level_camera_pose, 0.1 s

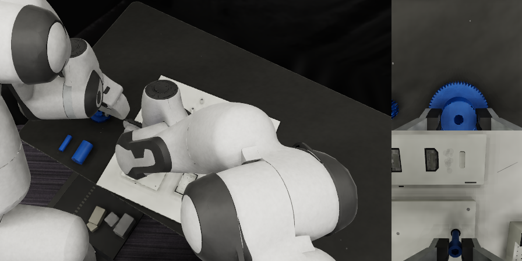R -93 993 409, -8 98 -17, 91 0 -42, 12. L -277 1010 573, 0 100 0, 91 0 -42, 32. Camera 1035, 0 89 45, 100 0 0
R477748352492598483591500458012 L431752393500600500591500458032

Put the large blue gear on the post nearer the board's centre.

R477749352492598483591500458000 L431752393501600500591499458000
